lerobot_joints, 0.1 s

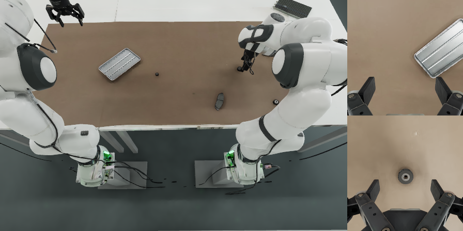R joints -8 3 0 -135 13 139 -92, 510 -444 40, 3 14 -99, 97 -25 0, 88. L joints 2 1 -1 -98 1 98 -1, 563 463 292, -1 3 -100, 9 -100 -3, 87. Camera -238 -21 957, 42 -1 -91, -2 -100 0
{"right_j1.pos": -7.7, "right_j2.pos": 3.2, "right_j3.pos": 0.0, "right_j4.pos": -134.6, "right_j5.pos": 12.9, "right_j6.pos": 138.8, "right_j7.pos": -92.1, "right_grip.pos": 100, "left_j1.pos": 2.4, "left_j2.pos": 0.8, "left_j3.pos": -1.2, "left_j4.pos": -97.7, "left_j5.pos": 1.1, "left_j6.pos": 98.4, "left_j7.pos": -0.7, "left_grip.pos": 99}

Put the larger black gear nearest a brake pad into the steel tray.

{"right_j1.pos": -7.7, "right_j2.pos": 4.6, "right_j3.pos": 0.0, "right_j4.pos": -134.6, "right_j5.pos": 13.2, "right_j6.pos": 140.2, "right_j7.pos": -92.4, "right_grip.pos": 63, "left_j1.pos": 2.4, "left_j2.pos": 0.8, "left_j3.pos": -1.2, "left_j4.pos": -97.7, "left_j5.pos": 1.1, "left_j6.pos": 98.4, "left_j7.pos": -0.7, "left_grip.pos": 99}
